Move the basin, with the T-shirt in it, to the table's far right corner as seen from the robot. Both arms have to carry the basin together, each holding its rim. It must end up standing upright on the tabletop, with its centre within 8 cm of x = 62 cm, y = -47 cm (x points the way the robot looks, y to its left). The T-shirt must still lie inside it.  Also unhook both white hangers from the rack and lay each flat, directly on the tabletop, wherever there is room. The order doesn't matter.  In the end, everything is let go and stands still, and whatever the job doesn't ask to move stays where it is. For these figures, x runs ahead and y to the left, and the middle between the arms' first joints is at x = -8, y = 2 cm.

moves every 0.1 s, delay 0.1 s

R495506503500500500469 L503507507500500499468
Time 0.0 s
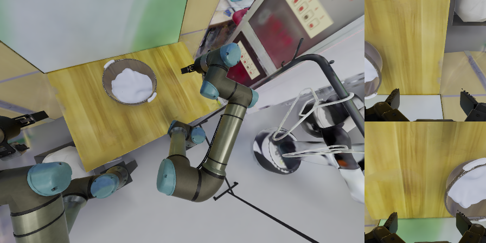C571 R543647363476588542412499452088 L385643277478587544411501454088

R491511505499500500469 L507513515500500499468
R480525511498500501470 L515528532499500498470
R474533515497500501486 L520537543499500497486
R465544520496500501500 L524547553498500496500
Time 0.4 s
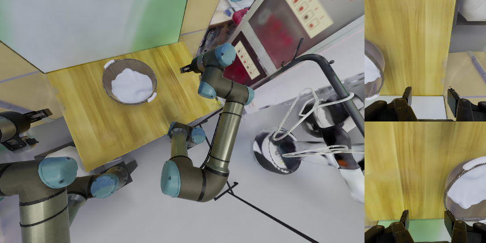C571 R536656367475588540412497452056 L390653289481588544411504454056

R462546522495500501500 L525549555498499496500
R459550523495500502500 L527551557498499496500
R459550523496500502500 L527551558499499496500
R459551522496500501500 L526550557499500495500
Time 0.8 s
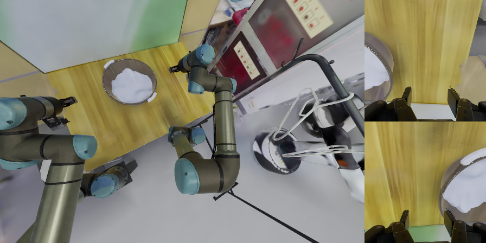C571 R523671374474590535412493452056 L399669307485589542412507454056

R459550522496500501500 L527551557498500495500
R459550522495500501500 L527551557498500495500
R460550522495500502500 L527551558498500496500
R465544519496500501500 L524545553499500496500
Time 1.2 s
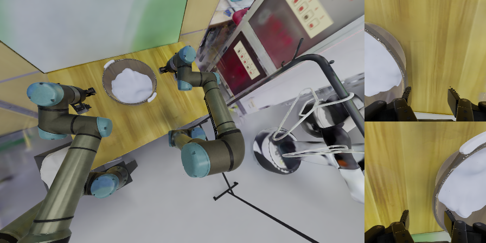C571 R508689382472591530413489453056 L408687328490591540412511453056

R470536518497500501500 L522541548499500497500
R479525513 L517530535499500497500
R484519510 L513523527
R492509504 L506510513
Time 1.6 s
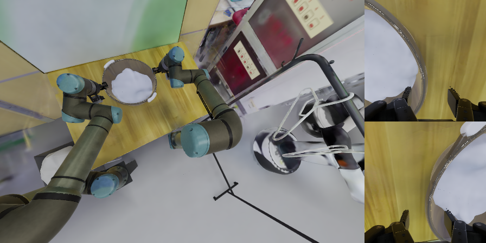C571 R499701388472592527413487453056 L415700343493592539413513453056

R496504502 L503505506
hold
hold
R497507502 L499507503
R494515504499500501500 L498514506
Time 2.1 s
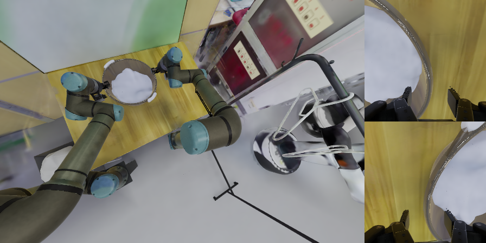C571 R498702388471592528413487453056 L416702344493592539413514453056

R490529506 L497528511
R487537507 L497536514
R487537507 L497537515
R489532506 L497532512
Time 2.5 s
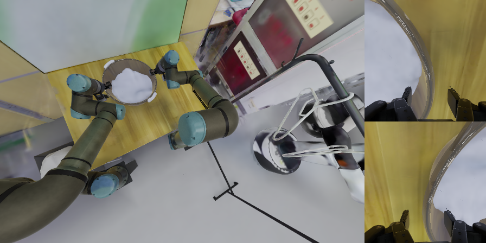C571 R494714391471592527413486453056 L415713349493592539413514453056

R493522504500500500460 L498522508500500500460
R496516502500500500460 L498515505500500500460
R499507500500500500460 L499507502500500500460
R499504499499500500461 L499503501500500500462
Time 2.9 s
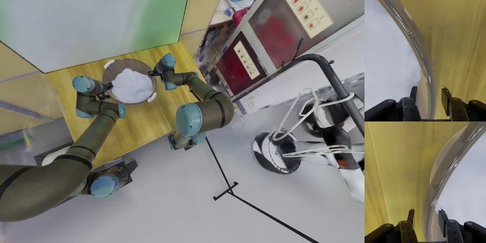C571 R492718392470592527413486453021 L414718351493592540413514453020

R500501499499500500476 L500501500500500499478
R501501499499501499482 L499501499500499500482
R501501499500501499482 L499501499500499500482
R501501500500501499482 L499501499500500500482
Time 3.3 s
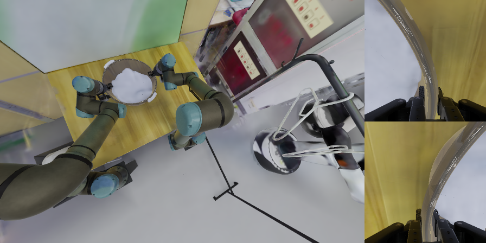C571 R492718392471592527413486454018 L414718351494592540413514453018

hold
hold
hold
hold
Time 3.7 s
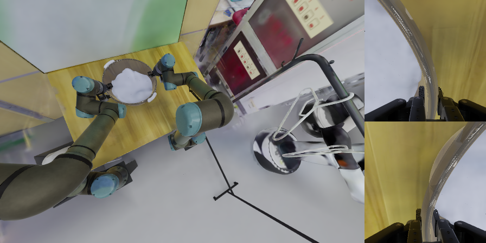C571 R492718392471592527412486454018 L414718351494592540413515454018

R501495500 L499494500
R501489500 L499488500
R511475508 L509474508
R520465517 L518465517
R539472534 L536472533
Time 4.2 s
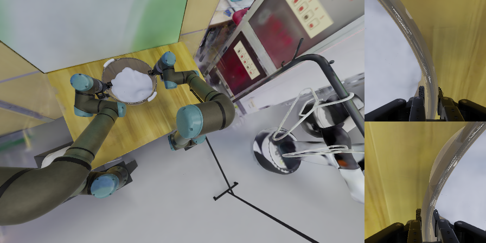C571 R495711394471592527412486454018 L417711353494592539413514454018

R549487543 L547487543
R558499551 L556499550
R557500550 L555499550
R557500550 L555499549
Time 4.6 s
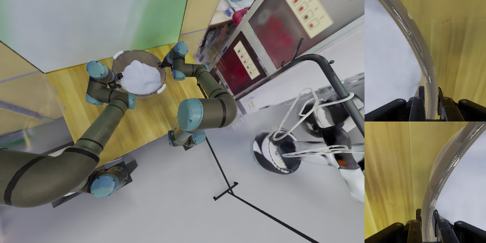C571 R513708410471592527413486454018 L435708370494592540413515454018

R558500550 L555499550
R558500550 L556500550
R558500550 L556500550
R558500550 L555500549
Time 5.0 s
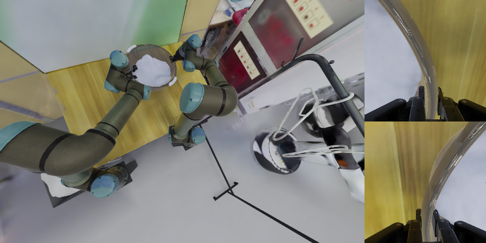C571 R533708428471592527412486454018 L456708388494592540413515454018

R557500550 L555500549
R558500550 L555500549
R558500550 L556500550
R558500550 L556500550
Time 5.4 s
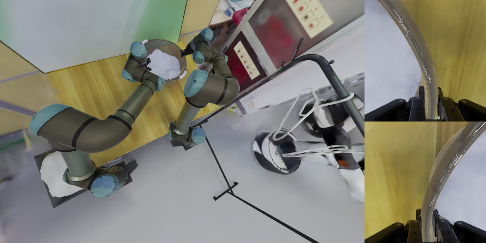C571 R556708449471592527412486454018 L478707408494592540413515454018

R558500550 L555500549
R547511540 L545511540
R537521531 L535521531
R520526515 L518526516
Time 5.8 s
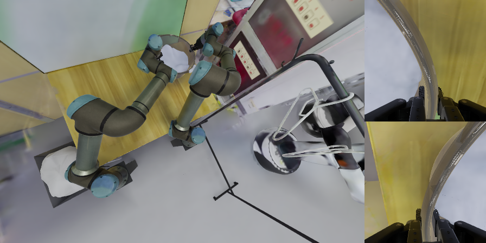C571 R571712461471592527412486454018 L493711421494592539413515454018

R511522508 L509522508
R503515501 L501515501
R502511501 L500511500
R502505500 L500505500
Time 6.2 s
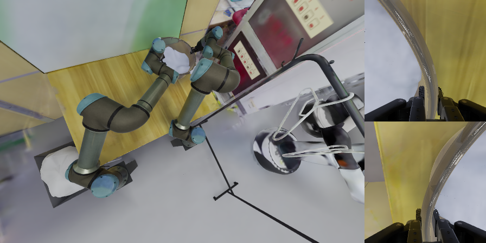C571 R573718463471592527412486454018 L495717423494592540413515454018

R502503500 L500503500
R502501500
R502500500
R502500500
R502500500
R502500500
R502500500
R502499500500500500532 L500500500500499501533
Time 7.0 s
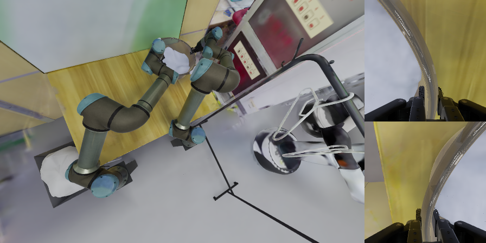C571 R573718463471592527413486454018 L495717423494592540413515454018

R502498500500500500532 L500499500500499501533
R505489497500500500532 L500490496500499500533
R507480494500500500521 L503482491500500499522
R515457485 L500460479500500500540
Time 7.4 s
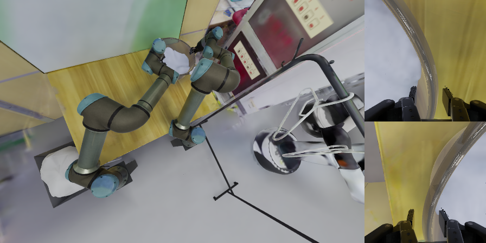C571 R574715462471592526413486454050 L495715422493592539413514453051

R520441479500500499494 L497446471500501500537
R525434464499500495494 L478449459500500501536
R525441454499500492495 L463464453500500501523
R525451441499500486500 L450481447501500502510
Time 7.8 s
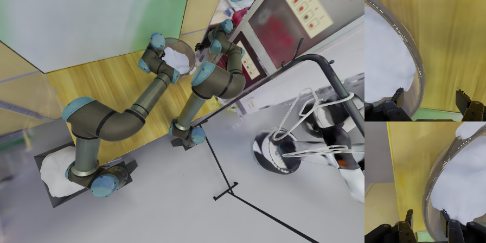C571 R583692449478594526412492454044 L486698406492592539413512453088

R525457437500500482500 L447487447
R524462433502500477500 L445491447501501502500
R524464432504500476500 L444488448501500502500
R523466431505500474500 L445488448501500503500
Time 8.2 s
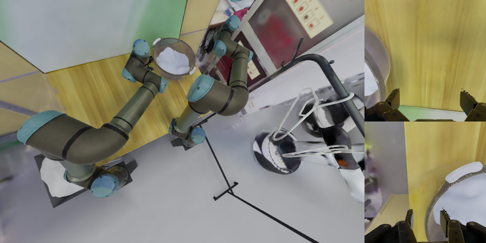C571 R592680428501596528412514454044 L468695389490591540412511453087

R524466431506501473500 L445490447
R525467432506502472500 L445490448501500502500
R526467431507503472500 L444489448501500502500
R527467432507504473500 L445489448
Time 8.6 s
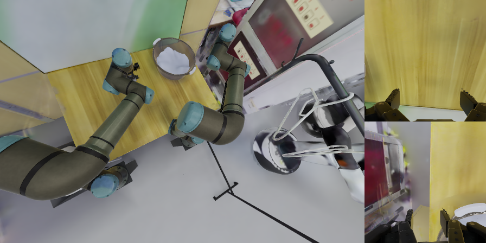C571 R601667403534588534422547458044 L448691370487590541412509453087

R528467432508505473500 L445491447501501502500
R531467433508507473500 L445490448
R532468433508508473500 L444489449501501502500
R533468433507511474500 L444489448501500502500
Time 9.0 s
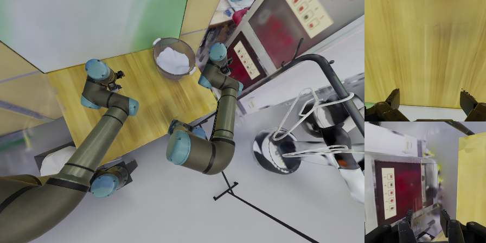C571 R614654376567564538443577472044 L424687349485590542412507454087

R535468434506513476500 L446492446501500503500
R536467434505515477500 L445491447
R538467435505516478500 L444490449501500502500
R538466435503519479500 L444490448
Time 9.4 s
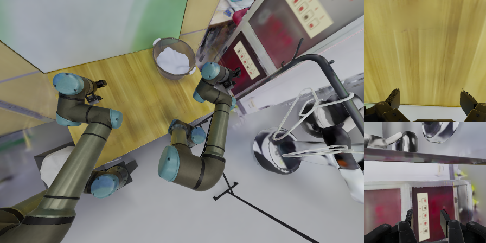C571 R625643355586541529462591485044 L406684333482589543412505454087

R538466436502521480500 L447492446501500502500
R538465436501524482500 L446492447501501502500
R539466437501525484500 L444491449
R540466438500527486500 L450491455501500502500
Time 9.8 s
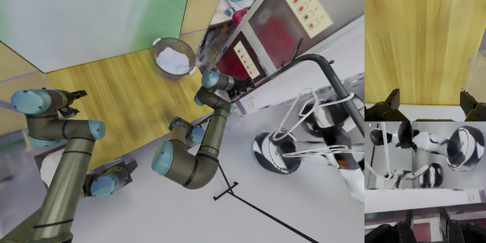C571 R639630331598519502482598496044 L386681313480588544411503454087

R540466438499529486500 L458493459
R536469444500527488500 L473496471501500502500
R532473450500525490500 L482497479
R522481466501517494500 L494498491
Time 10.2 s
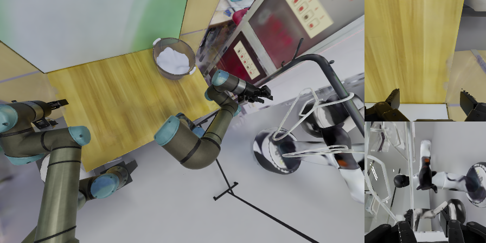C571 R652618311595503469496600499044 L374679302478587544411501454087

R516487477500512496500 L498499496
R506494490500505498500
R503498496
hold
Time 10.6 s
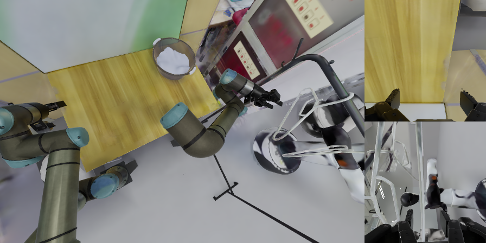C571 R656615305591500459500600499044 L373679300478587544411501454087

hold
hold
hold
R508497496
R515494492
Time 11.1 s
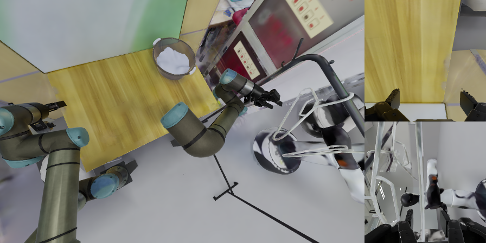C571 R656615305591500459500600499044 L374679301478587544411501454087

R529492484
R536492482
R536494482
R529497486
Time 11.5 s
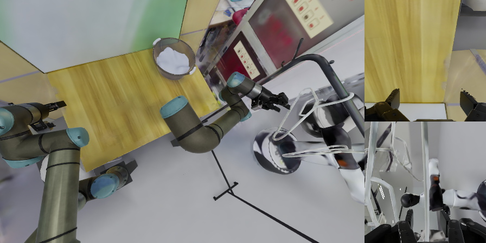C571 R668612299591500459500600499044 L374679301478587544411501454087

R519499490500500500460
R513500493500500500460
R506500497500500500460
R503501499500500500473
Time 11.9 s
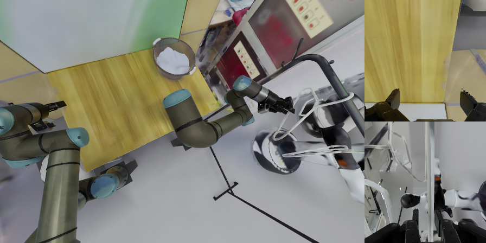C571 R673612296591500459500600499012 L374679301478587544411501454087

R501500500501500500488
R500500500501500500491
R500500499500500500491
R500500499500500500491
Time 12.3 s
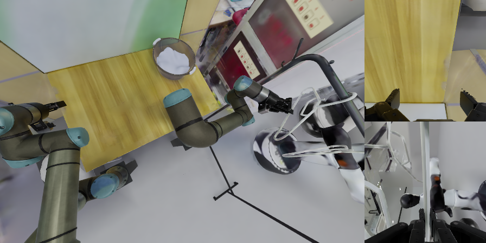C571 R673612296591500459500600500009 L374679301478587544411501454087

hold
hold
hold
hold
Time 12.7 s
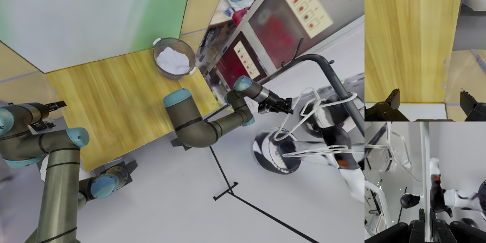C571 R673612296591500459500600500009 L374679301478587544411501454087

R500493500
R500486500
R491478494
R482476487
R468485478
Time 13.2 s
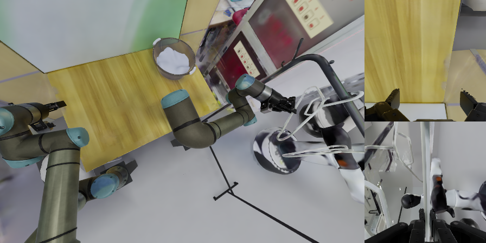C571 R671606294591500459500600500009 L374679301478587544411501454087

R462495473502500500491
R457522482514500504491
R459539493525500507491
R462557507531500512491
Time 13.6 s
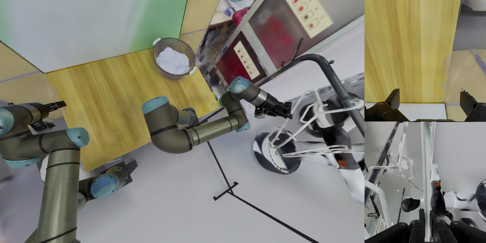C571 R656610288591510460496599515009 L374679301478587544411501454087

R466560511530501514491
R467565517527503517491
R467567518525504518491
R462567520522506520491
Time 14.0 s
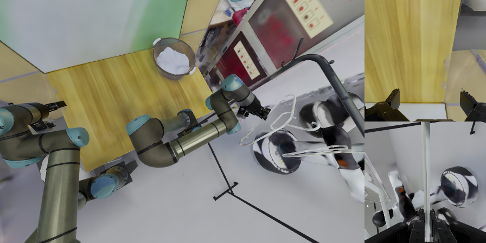C571 R644634293585541466478585548009 L374679301478587544411501454087

R459567520521506521491
R454564521517508522491
R451563520515509522491
R446558520512511522491
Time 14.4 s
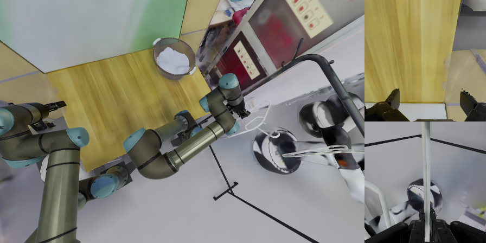C571 R625661301564572472462561570009 L374679301478587544411501454087

R443557520511512523491
R440552522509513522491
R439550525507514521491
R441546532505513517491
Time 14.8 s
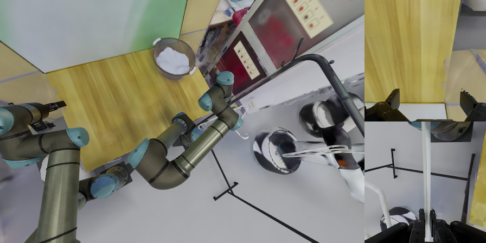C571 R607678308540587473461543581009 L374679301478587544411501454087

R443545537503512514491
R450545545503508509491
R455546549503505506491
R462547554505501501491
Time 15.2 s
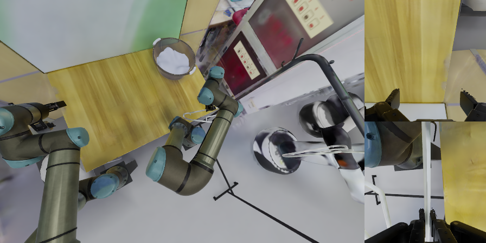C571 R588694324525593473465534587009 L374679301478587544411501454087

R464547556506498499491
R465548557509496496491
R465548556510494496491
R463548554513494495491
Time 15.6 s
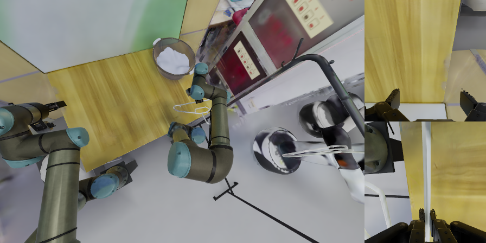C571 R574713347529595486462525589009 L374679301478587544411501454087

R463548554514493495491
R461549552516495495491
R461549551517495496491
R469548538513497498491
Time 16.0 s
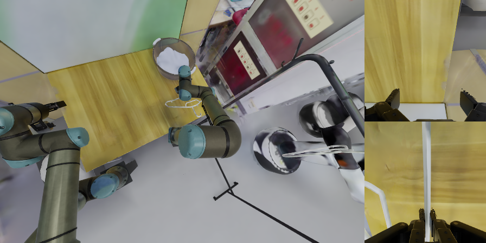C571 R560731366535593508457509590009 L374679301478587544411501454087

R478548526509498500491
R490540511504500500491
R494532504
R498519499
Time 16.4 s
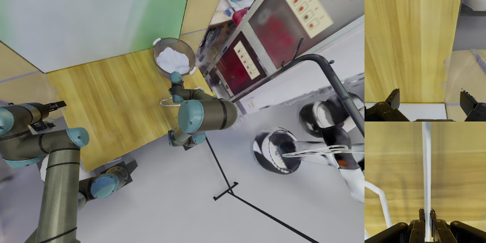C571 R556743371535593514456503590009 L374679301478587544411501454087

R499513499
R500506499
R500503499
hold
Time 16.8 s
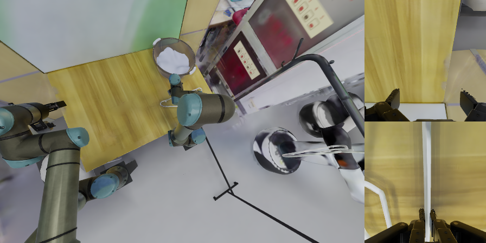C571 R556746371535593514456503590009 L374679301478587544411501454087

hold
R500500500500500500521
R500499500500500500521
R500488500500500500521
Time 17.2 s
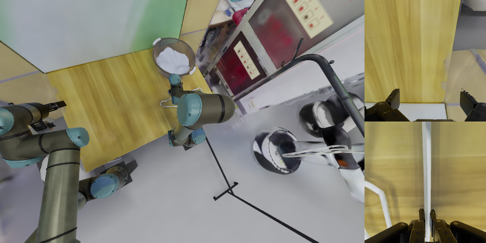C571 R556746371535593514456503590025 L374679301478587544411501454087

R500477499500500500510
R512455493498498499514
R524443484496497497514
R543440474494493494513
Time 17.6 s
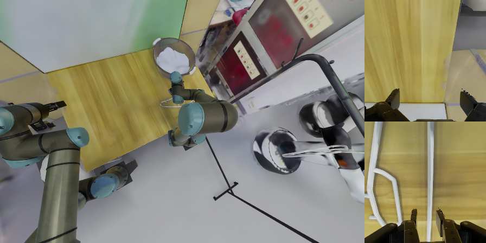C571 R561731367537592511454508588044 L374679301478587544411501454087

R552448468493491491500
R559454464493489489500
R559455464494489489500
R560456464494490489500
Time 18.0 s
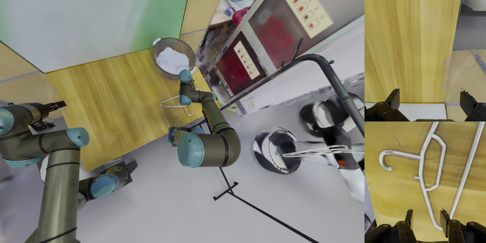C571 R579715356546588509445520581044 L374679301478587544411501454087

R561457464494490488500
R561458464494492487500
R561458463495493486500
R560457462494495486500
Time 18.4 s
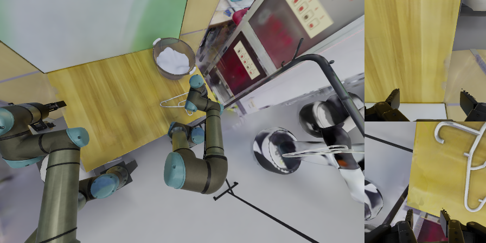C571 R601700343558581509441535573044 L374679301478587544411501454087

R559456461494496485500
R557455459492498484500
R556454458492500484500
R553453456489502484500
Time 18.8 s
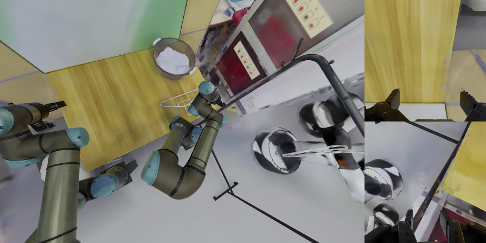C571 R625682326574567503449554566044 L374679301478587544411501454087

R551452455488503484500
R548450454484505484500
R546449452483506484500
R543447452481508486500
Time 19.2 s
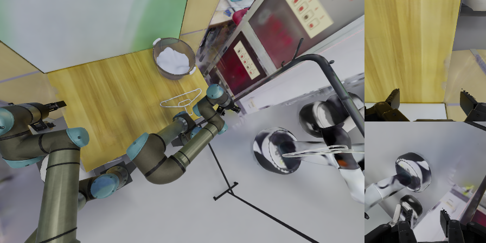C571 R642664309586549486466575556044 L374679301478587544411501454087

R542446450480509487500
R540446450477512490500
R539445449476513491500
R537444450476516493500
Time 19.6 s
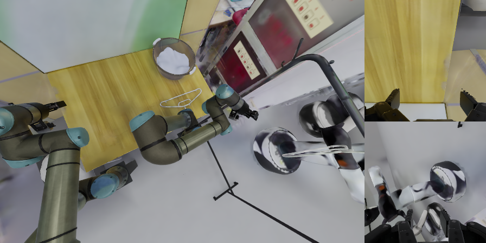C571 R655646293588533465481590539044 L374679301478587544411501454087

R536444449476518494500
R534444449477522495500
R533443448478524496500
R528447454482525497500
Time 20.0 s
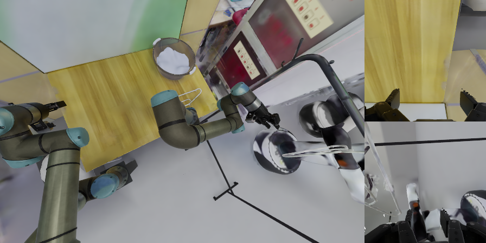C571 R668626275577513437495599514044 L374679301478587544411501454087

R524453458485525497500
R514468471491519497500
R509478479495514498500
R503490491499506499500
